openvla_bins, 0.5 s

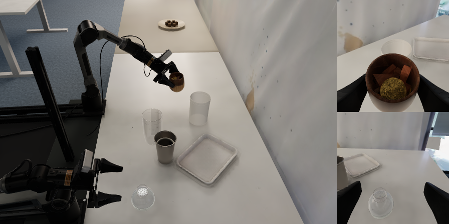R -157 219 800, 96 13 23, 10 63 -77, 100. L 35 -152 1234, 79 62 -2, -49 61 -63, 74. Camera 851, 1 -77 -63

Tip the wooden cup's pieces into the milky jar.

128 128 128 128 128 128 255 174 119 117 163 171 124 87
